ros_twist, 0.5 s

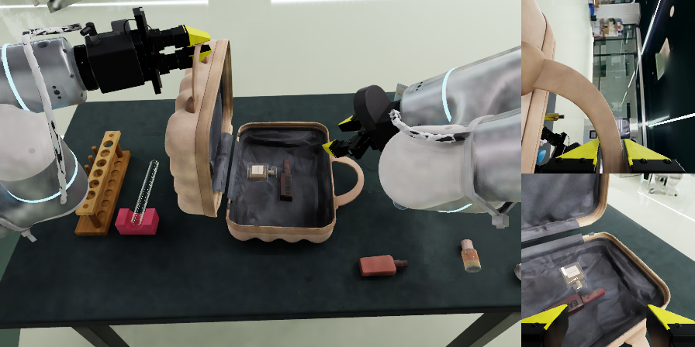R 650 -122 160, 48 59 -65, 81 -58 8, 59. L 649 123 376, 35 -94 -2, -2 -3 100, 14. Camera 99 20 699, 65 2 -76, 0 -100 -3

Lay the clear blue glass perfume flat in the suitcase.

right_twist: {linear: {x: -0.173, y: -0.303, z: 0.014}, angular: {x: 0.28, y: -0.13, z: -0.73}}
right_gripper: {position: 0.060}
left_twist: {linear: {x: 0.000, y: 0.000, z: 0.000}, angular: {x: 0.00, y: 0.00, z: 0.00}}
left_gripper: {position: 0.000}
